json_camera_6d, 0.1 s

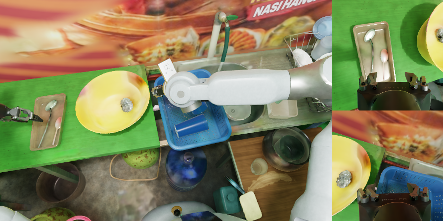R -5 -99 879, -16 -16 97, 89 -46 7, 77. L -487 37 821, 27 26 93, 96 -5 -26, 69. Camera 1034, 0 -43 -90
{"right": {"position": [-0.005, -0.099, 0.879], "rotation": [-0.435, -0.875, -0.212, 0.886, -0.458, 0.072], "gripper": 0.077}, "left": {"position": [-0.487, 0.037, 0.821], "rotation": [0.019, -0.963, 0.268, 0.964, -0.053, -0.261], "gripper": 0.069}}

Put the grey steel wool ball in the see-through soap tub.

{"right": {"position": [-0.091, -0.045, 0.863], "rotation": [-0.610, -0.751, -0.254, 0.747, -0.652, 0.131], "gripper": 0.078}, "left": {"position": [-0.487, 0.037, 0.821], "rotation": [0.019, -0.963, 0.267, 0.964, -0.054, -0.262], "gripper": 0.070}}
